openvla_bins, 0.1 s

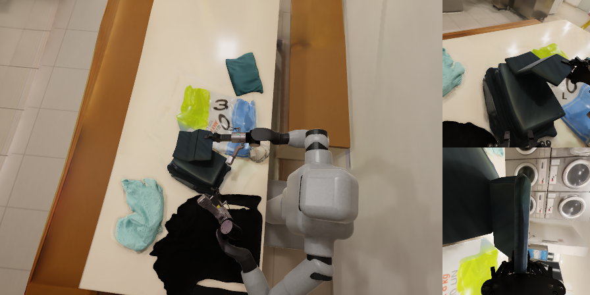R -75 -52 1340, -98 -1 22, -20 -31 -93, 13. L -55 227 1246, -39 -47 79, 71 -70 -7, 32. Camera 1460, 0 -29 -96

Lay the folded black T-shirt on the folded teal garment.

123 119 122 127 129 127 0 128 128 128 128 128 128 112
